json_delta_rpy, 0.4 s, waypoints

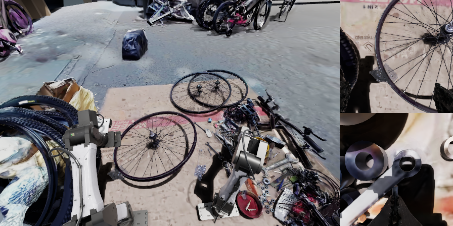R 289 -476 14, 3 -33 -94, -99 13 -8, 5. L 274 275 325, 48 0 -87, 2 -100 1, 94. Camera -119 8 894, 69 -5 -72, -9 -100 -2

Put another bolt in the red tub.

{"right": {"position": {"x": -19.5, "y": 8.3, "z": 50.1}, "rotation": {"roll": -4.5, "pitch": -5.8, "yaw": 1.4}, "grip": 0.00}, "left": {"position": {"x": 0.0, "y": 0.0, "z": 0.2}}}
